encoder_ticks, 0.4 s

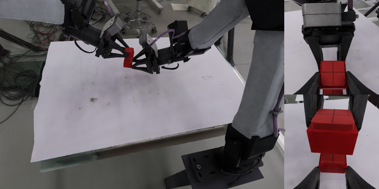R joints 5 121 55 10 -61 -52, 384 -129 56, 20 90 -40, 98 -22 0, 30. L joints -30 143 112 -30 65 58, 394 -94 109, -28 -89 -37, -96 29 1, 30. Camera -23 -23 460, 53 -21 -82, -21 -97 11
2101,3421,2675,2163,1349,1457,30,1705,3679,3323,1708,2788,2706,30

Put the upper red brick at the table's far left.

2101,3424,2681,2143,1365,1450,0,1705,3683,3314,1727,2774,2698,0
